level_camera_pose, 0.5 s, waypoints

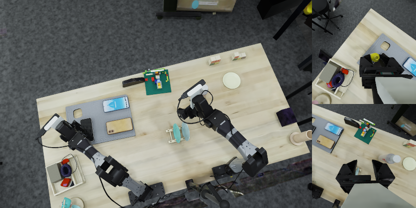R 156 1265 387, -41 76 51, 78 0 63, 68. L -498 1362 271, -48 79 38, 62 -1 79, 35. Camera 1469, 0 96 29, 100 0 0
R539816347459576551578500563068 L376841318452579538562499579035

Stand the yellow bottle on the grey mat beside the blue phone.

L402833350463577551580500559016
